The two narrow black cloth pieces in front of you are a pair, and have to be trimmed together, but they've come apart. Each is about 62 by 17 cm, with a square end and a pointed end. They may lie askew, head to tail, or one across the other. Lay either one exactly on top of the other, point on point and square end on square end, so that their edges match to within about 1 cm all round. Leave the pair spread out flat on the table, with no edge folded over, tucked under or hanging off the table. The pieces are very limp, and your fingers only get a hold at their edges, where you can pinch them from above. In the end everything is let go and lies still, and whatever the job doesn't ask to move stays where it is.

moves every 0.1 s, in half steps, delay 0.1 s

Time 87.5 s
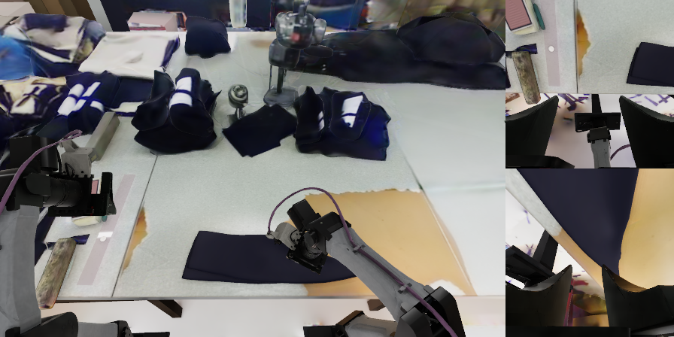C551 R545693314495599512551492585042 L396640328499586551600500503087

R553444537518556508500
R556442535518556508500
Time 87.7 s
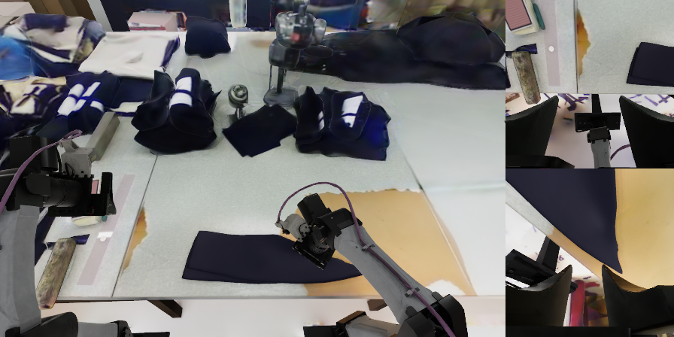C551 R549689316496599516564490577042 L396640328499586551600500503087

R555442537518556508500
R556442535516554508500
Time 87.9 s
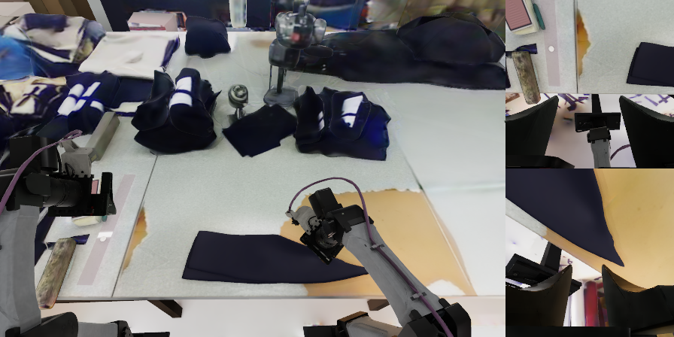C551 R554686319497598520574489566042 L396640328499586551600500503087

R554444533517552506500
R554446533517552506500
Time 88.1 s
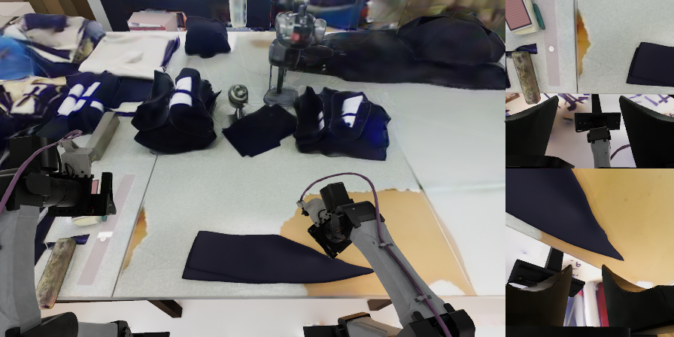C551 R558683321498597524583488554042 L396640328499586551600500503087

R553448530517550506500
R553448530517548506500
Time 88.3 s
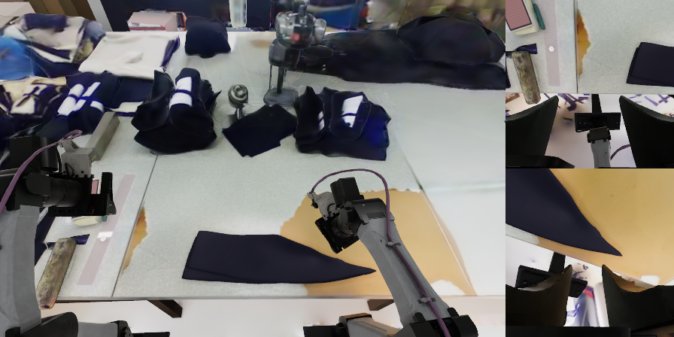C551 R562679324500596528590488542042 L396640328499586551600500503087

R552452528515544505500
R550456527513540504500
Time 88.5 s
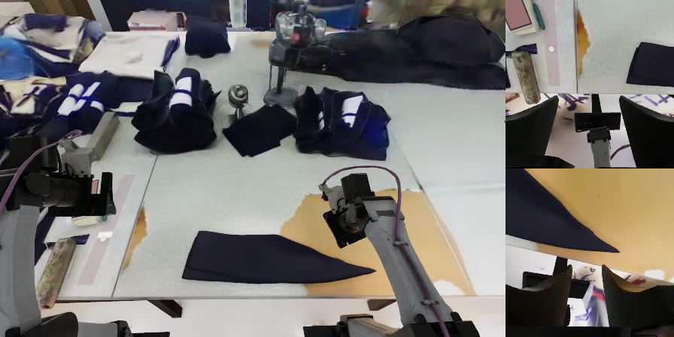C551 R566676326502595532594488531042 L396640328499586551600500503087

R545460523511536504500
R543464523509534503500
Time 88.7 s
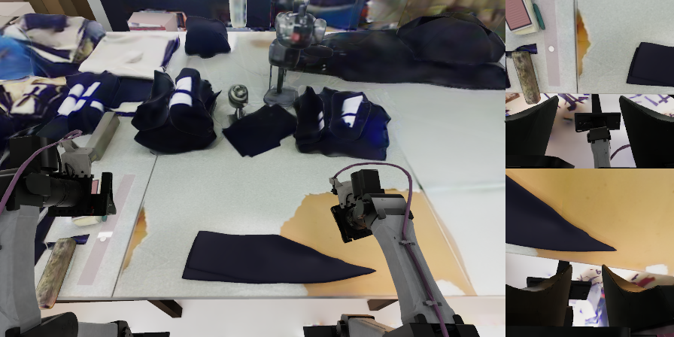C551 R570674328504594534597488522042 L396640328499586551600500503087

R540466520509530503500
R538468519509528503500
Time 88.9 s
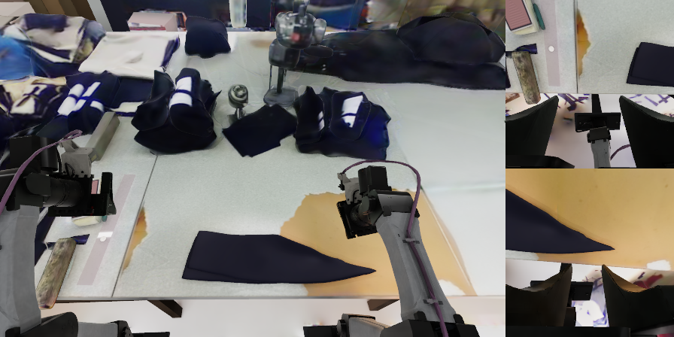C551 R572672329506593536598489514042 L396640328499586551600500503087

R525474513506518500500
R516480509504512499500
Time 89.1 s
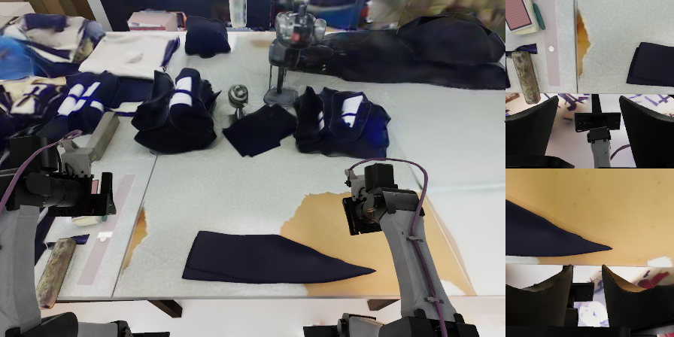C551 R574670330507593537599489509042 L396640328499586551600500503087

R511486506503506499500
R509488503
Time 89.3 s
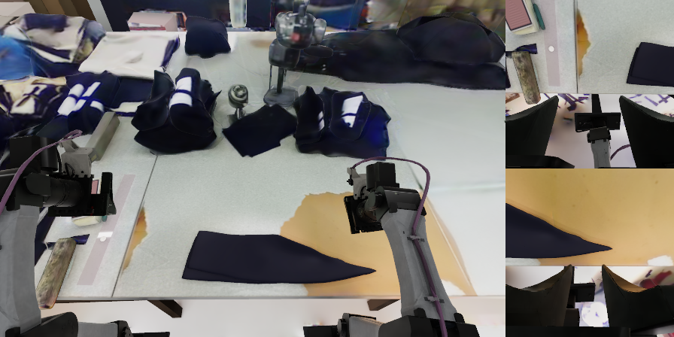C551 R574670330507593537599489508042 L396640328499586551600500503087

R509488503
R509486503
